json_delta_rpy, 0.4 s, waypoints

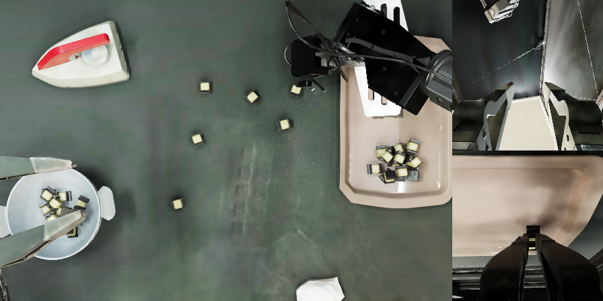R 311 -237 23, -1 -46 -89, 100 -2 0, 12. L 148 130 367, 19 -93 33, 98 21 0, 42. Camera 145 7 861, 7 0 -100, -1 -100 0

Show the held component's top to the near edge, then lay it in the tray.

{"right": {"position": {"x": -1.3, "y": -0.1, "z": -0.6}, "rotation": {"roll": 0.9, "pitch": 0.3, "yaw": -0.5}, "grip": 0.37}, "left": {"position": {"x": 0.2, "y": -0.1, "z": 0.1}, "rotation": {"roll": 0.0, "pitch": 0.1, "yaw": 0.0}}}
